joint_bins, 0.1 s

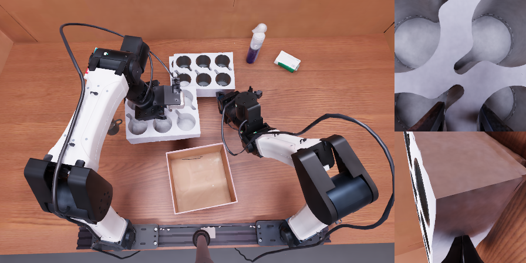R joints 23 106 45 36 -3 89, 441 -54 98, 81 40 -43, -38 -19 -90, 0. L joints -11 107 99 -79 19 77, 343 125 182, 0 -34 -94, -100 -2 1, 28. Camera 64 30 795, 33 -1 -94, -2 -100 0

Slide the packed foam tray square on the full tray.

128 130 132 127 128 128 0 128 128 128 128 128 128 51
